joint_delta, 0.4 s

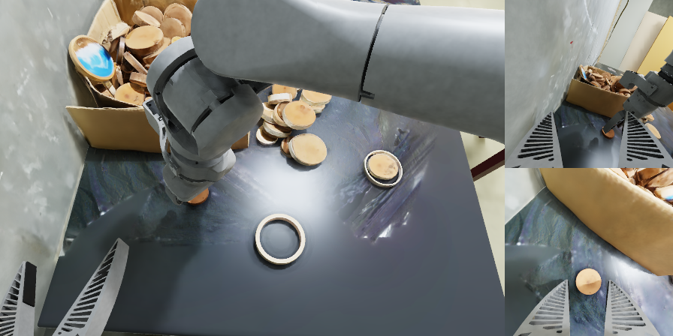R joints 18 1 -105 -61 139 -56 -42, 512 123 46, 15 12 -98, 61 -79 0, 66. L joints 140 -17 -10 -167 -18 30 -12, 363 252 188, 94 -2 -34, 9 -94 32, 119. Camera 288 65 592, 43 -8 -90, -7 -100 6

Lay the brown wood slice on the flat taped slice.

R497507497509493499505501 L500500500500500500500499
